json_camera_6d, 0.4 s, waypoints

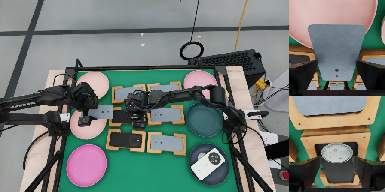R -47 103 1005, -39 37 84, -6 90 -42, 59. L -249 81 946, 44 38 81, -3 -90 44, 73. Camera 989, -2 -42 -91
{"right": {"position": [-0.047, 0.103, 1.005], "rotation": [0.917, 0.215, 0.335, -0.057, 0.904, -0.423], "gripper": 0.059}, "left": {"position": [-0.249, 0.081, 0.946], "rotation": [-0.895, 0.216, 0.390, -0.026, -0.899, 0.438], "gripper": 0.073}}

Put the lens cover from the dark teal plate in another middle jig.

{"right": {"position": [-0.036, 0.096, 0.973], "rotation": [0.917, 0.215, 0.336, -0.057, 0.904, -0.425], "gripper": 0.080}, "left": {"position": [-0.249, 0.081, 0.946], "rotation": [-0.897, 0.214, 0.388, -0.025, -0.899, 0.438], "gripper": 0.033}}
